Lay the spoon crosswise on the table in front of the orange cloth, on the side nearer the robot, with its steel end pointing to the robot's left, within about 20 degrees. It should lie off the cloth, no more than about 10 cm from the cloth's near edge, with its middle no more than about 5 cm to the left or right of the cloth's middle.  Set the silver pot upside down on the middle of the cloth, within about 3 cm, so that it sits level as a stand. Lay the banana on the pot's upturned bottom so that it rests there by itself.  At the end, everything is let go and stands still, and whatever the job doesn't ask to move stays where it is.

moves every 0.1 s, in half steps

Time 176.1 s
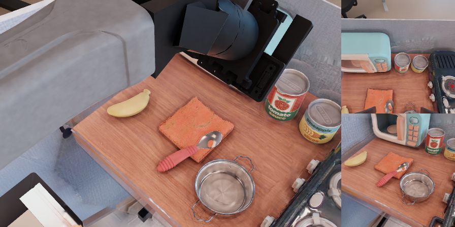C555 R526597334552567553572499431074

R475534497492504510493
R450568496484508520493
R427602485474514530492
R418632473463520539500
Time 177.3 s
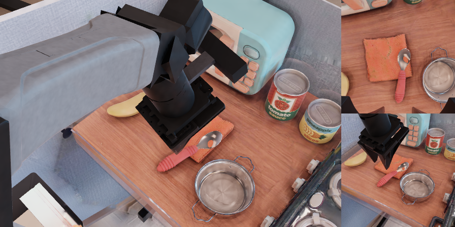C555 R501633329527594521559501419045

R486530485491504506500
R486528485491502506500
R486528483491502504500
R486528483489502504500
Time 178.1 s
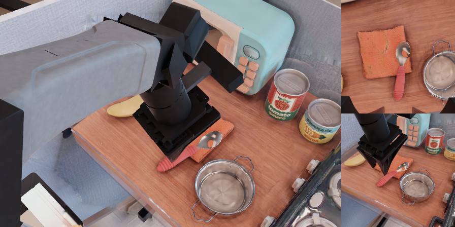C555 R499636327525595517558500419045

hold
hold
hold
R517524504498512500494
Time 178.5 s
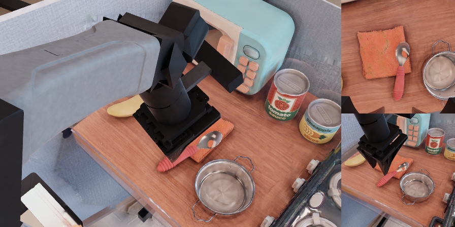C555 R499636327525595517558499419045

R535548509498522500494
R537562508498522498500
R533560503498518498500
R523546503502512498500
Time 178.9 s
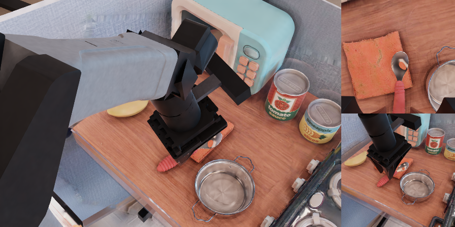C555 R504646330528595515552499414040

R516536501502508498500
R510524500
R510516500502504500500
R510506500
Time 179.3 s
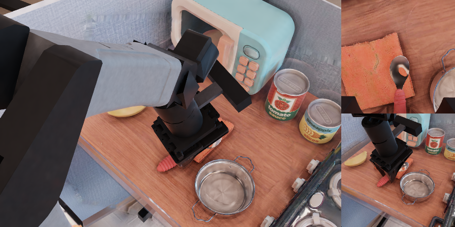C555 R505650331529594516550499414039

R508502498
R506500499
R506500499
R506500499
R506500499
R506500499
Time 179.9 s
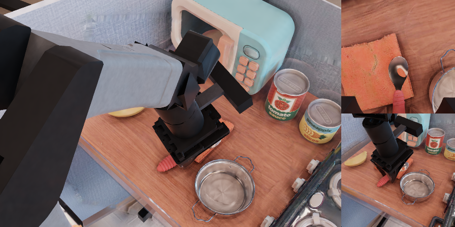C555 R505650331529594516550499413039

hold
hold
hold
hold
R500500500500500500494
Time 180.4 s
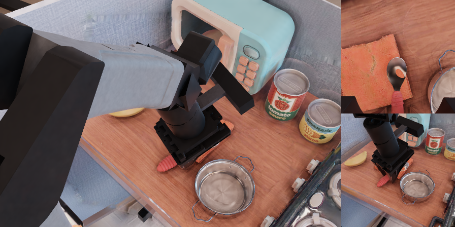C555 R506651330529594515549499413037

R500500500500500500494
R498500500500500500488
R500500500500500500488
R500500500500500500488
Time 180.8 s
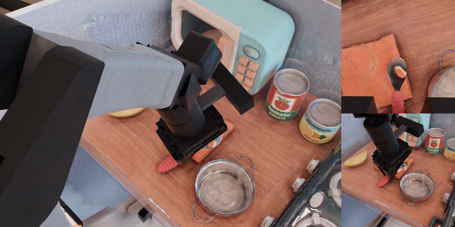C555 R506651330529594515549499413019

R500500500500500500490
R500500500500500500494
R498500500500500500490
R500500500500500500494
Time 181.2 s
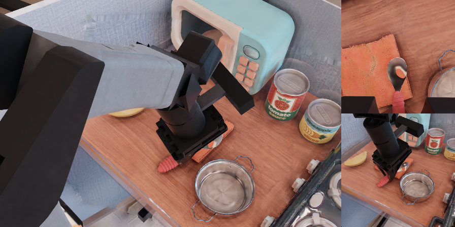C555 R506651330529594515549499413018

R500500500500500500494
R500500500500500500494
R500500500500500500504
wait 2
R504460507503498497500
R507422513507496494500
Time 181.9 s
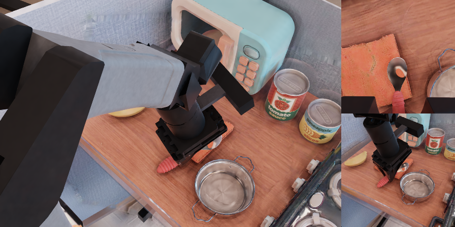C555 R505650329528595513549498413017

R504420509505468495500
R505428513507440492500
R498450509505416495500
R493466506502402498500
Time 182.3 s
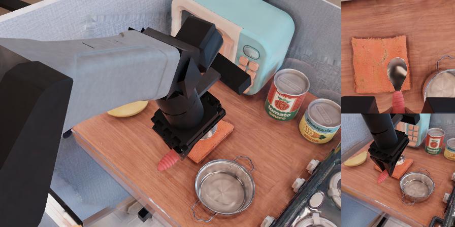C555 R505643329526595518565497424017

R494470510505396497500
R491474508505394497500
R490476508507392496500
R490480508508392498500
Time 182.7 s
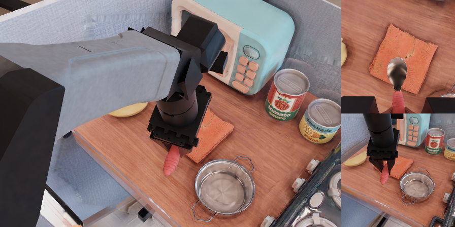C555 R504642329513595528593498462017

R490482508508390498500
R490482510509390496500
R491484516511390496500
R494484520511390496500
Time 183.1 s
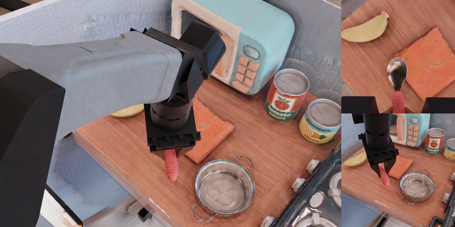C555 R500642327493596529598502519017

R494488520512390497500
R496492521512390497500
R494498518512410499500
R493502516511430502500
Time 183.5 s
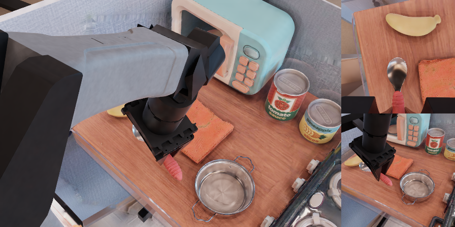C555 R498643327479595522581505558017

R495516513508454500500
R496530511506472501500
R498534511506484501500
R494536501502490502500
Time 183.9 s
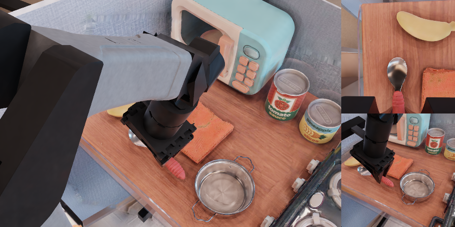C555 R498648328475594522571503571017

R497524503504492501500
R497514507504494499500
R497506507504494499500
R497504503502494500500
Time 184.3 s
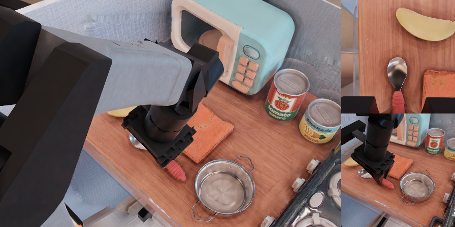C555 R498651329475594523570501571017

R496504501
R496504501
R496504501
R496504501
R498504500
R498504500
R496504501500496502521
R498504500500496502521
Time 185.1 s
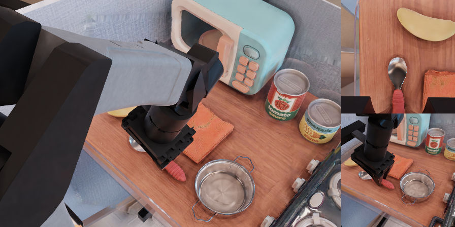C555 R498651328474594522570503571030

R498504500502496502515
R506504511505496497500
R504504511505496497500
R504504509503496497500
R507498513505496497500
R509492514507496496500
R510478518509496494500
R511464520509496494500
R510434516507496494500
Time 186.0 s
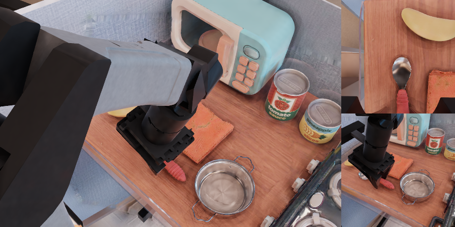C555 R497650328473594521570504572036

R507406513505496497500
R512416520511498494500
R515444523512498491500
R510468516509498494500
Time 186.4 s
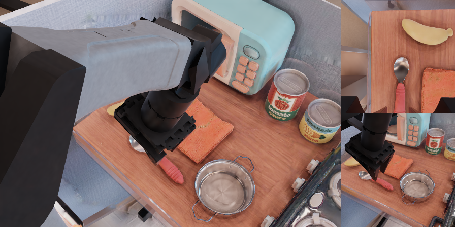C555 R497642328473594520569505572037

R507474513507498496500
R509474512507498496500
R507474513507498496500
R507478513507498496500
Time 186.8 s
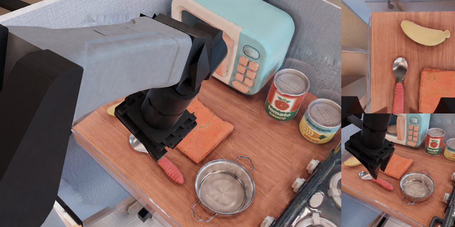C555 R498640329473594521568503573037

R504484509505500497500
R501492504
hold
hold
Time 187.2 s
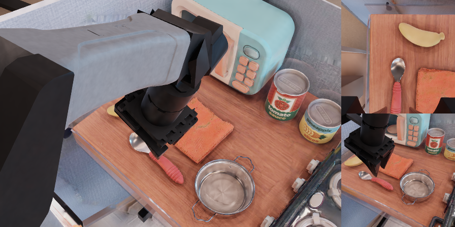C555 R498639329474594523568501573037

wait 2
R506496482506526507507
R511492465511552512507
R510492453516572517508
R501500449517578523500
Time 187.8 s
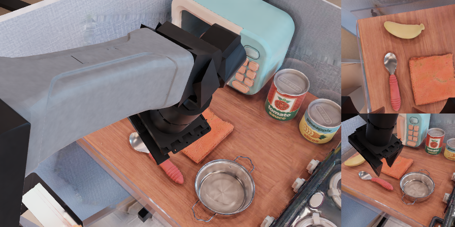C555 R501635326479591535581497558045

R496502452522580526508
R494504454524582526505
R495502458527582523508
R495504458527582523505
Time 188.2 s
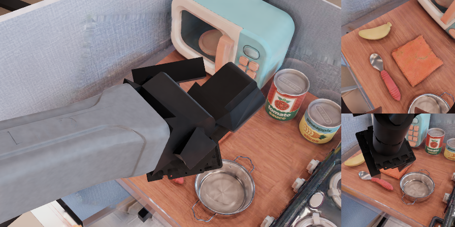C555 R505632318496581559599495513056

R495508458529582520509
R497512460529582518505
R500518455530582514507
R504524452529582512500
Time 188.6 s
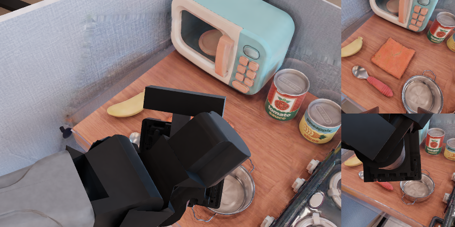C555 R507630312521569569597495476064

R511540445528582508500
R519554437526584505500
R517556447516564507500
R515550464508542509500
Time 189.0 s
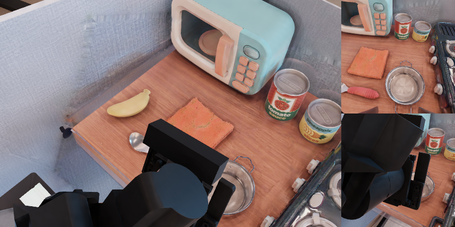C555 R510632304551554566580497440066

R508538480502524510500
R501534485498514511500
R498530490498510511500
R498530490498508509500
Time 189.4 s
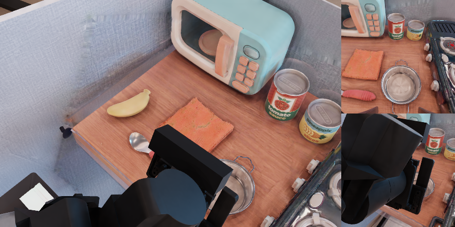C555 R512633303555553564576499435066

R498530490498508509500
R498530490496508509500
R498526490495506507500
R499516494497504505500
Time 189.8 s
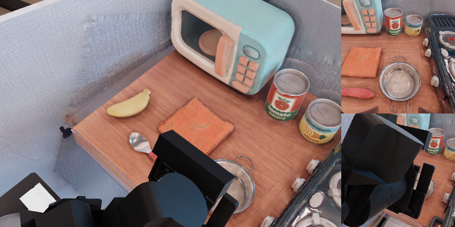C555 R511636302556555562574500433066

R500508498
hold
hold
hold
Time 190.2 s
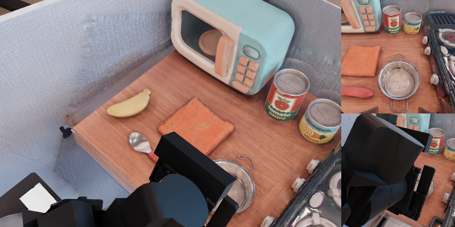C555 R512637302556556561573501432066

hold
R498522500499498504500
R498542500497498507500
R498546502497498507500
R501536506501496504500
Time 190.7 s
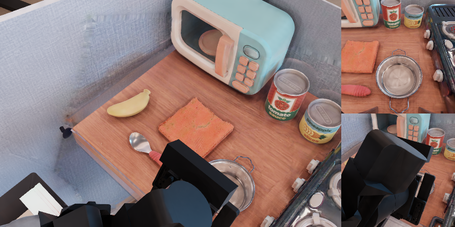C555 R512643302555558561573502432066

R506520509502498498500
R504518509
R504510507
R504506507500498498500
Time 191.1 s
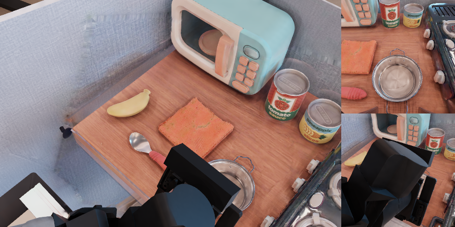C555 R514645303556557561573501432066

R503502505
R499500504
R497502503
R498500502
R497500505
R497500505
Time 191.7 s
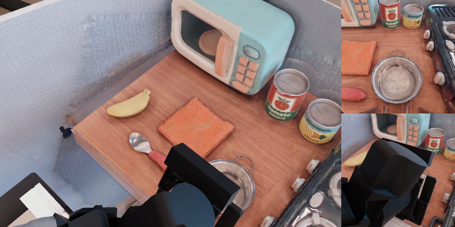C555 R514646303556556561573500432066

hold
hold
hold
R500498500500500500495
R500498500500500500495
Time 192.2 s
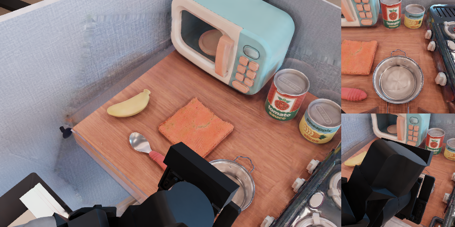C555 R514646303556556561574500433061

R500498500500500500490
R500498500500500500490
R500500500500500500490
R500500500500500500490
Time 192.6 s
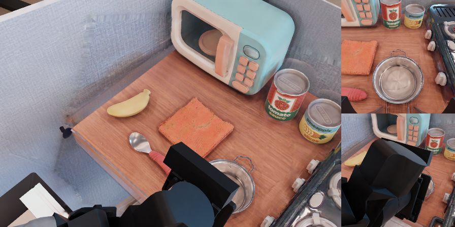C555 R514646303556556561574500433043

R500500500500500500490
R500500500500500500490
R500500500500500500490
R500500500500500500490
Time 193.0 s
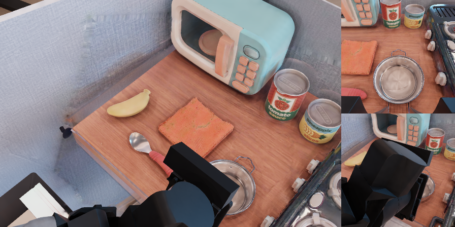C555 R514646303556556561574500433033

R500500500500500500490
R500500500500500500495
R500500500500500500495
R500500500500500500495
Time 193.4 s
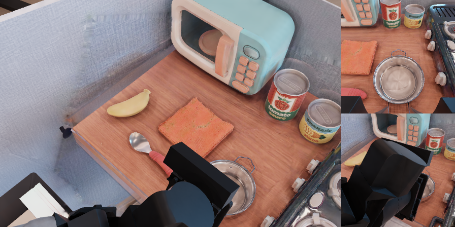C555 R514646303556556561574500433033

R500500500500500500505
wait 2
R504486501502500498500
R509474502503500495500
R508446510505498495500
R510418516507496494500
R512400538500512508500
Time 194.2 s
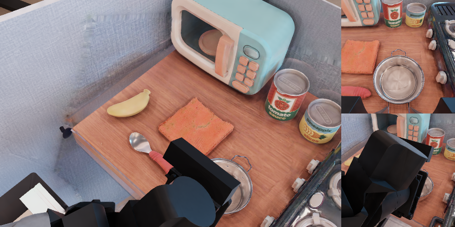C555 R512642304553559561574503433033

R516394556492528522500
R526402554487550534500
R537418537481572537500
R543426530482578539500
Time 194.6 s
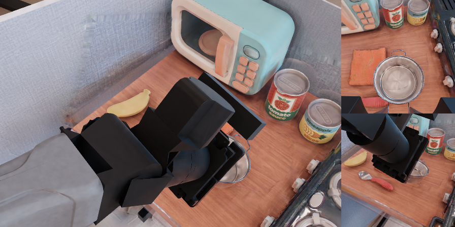C555 R511630313544579544562509422033

R544424533488576537500
R539426541497568542500
R529432549504560546500
R520436555511554551500
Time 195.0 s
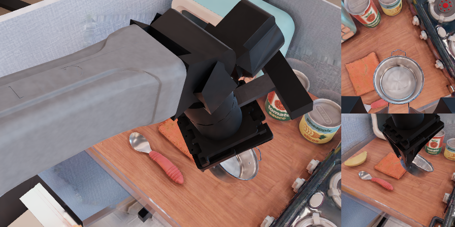C555 R514621317530593520530511405033

R515438558516552554500
R507442562522554557500
R504448565527554560500
R498456568528556562500
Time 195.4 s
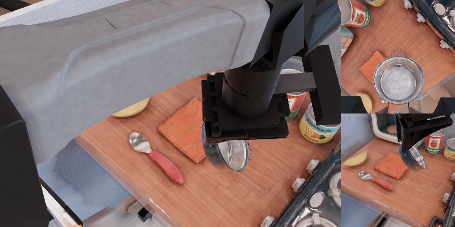C555 R514615323505598518499518402033

R497460570526556564500
R495464571527556566500
R494464569527556568500
R496466568531556567500
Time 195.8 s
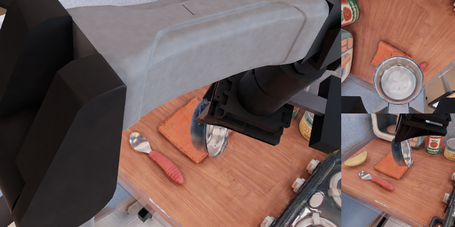C555 R513613331479594528465519408033

R497466570533558567500
R500474574533552569500
R495484571533544575500
R499502570533534579500
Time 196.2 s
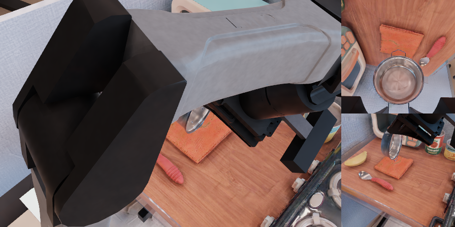C555 R511612340458578546439513422033

R500508567536526582500
R504510558533516569500
R508510547530508553500
R509512531523502532500
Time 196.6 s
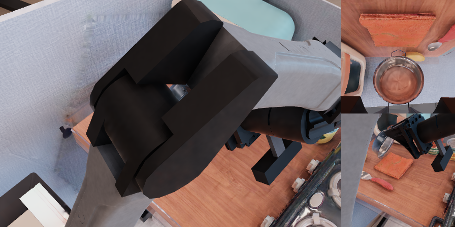C555 R511619347438555556431496428033

R511514520518496519500
R511512514516496507500
R508514510513498501500
R508512510512500497500
